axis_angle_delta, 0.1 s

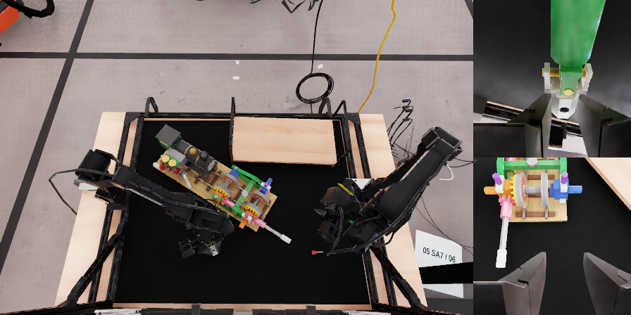R -78 -231 216, 35 53 -77, 85 -53 2, 28. L -190 92 59, -46 -25 -85, 50 -87 -1, 17. Camera -297 6 1043, 41 1 -91, 1 -100 -1

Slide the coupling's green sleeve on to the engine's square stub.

right position: 0.0 0.0 0.0; rotation: 0.92 -0.25 -0.31 0.1; gripper: 2.7
left position: 0.2 0.4 -0.2; rotation: -0.02 0.67 -0.74 0.1; gripper: 0.2
